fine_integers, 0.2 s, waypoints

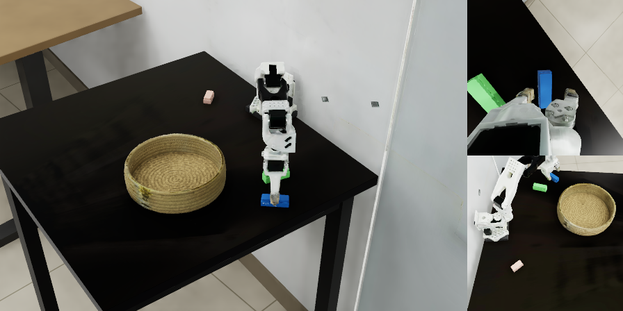R 208 232 25, 13 15 -98, 73 66 20, 42. Camera 909 871 854, -53 -58 -61, -74 68 0
20830,23201,2533,12426,28061,2964,4198

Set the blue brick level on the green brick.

20789,23157,1754,12421,28049,3006,4134
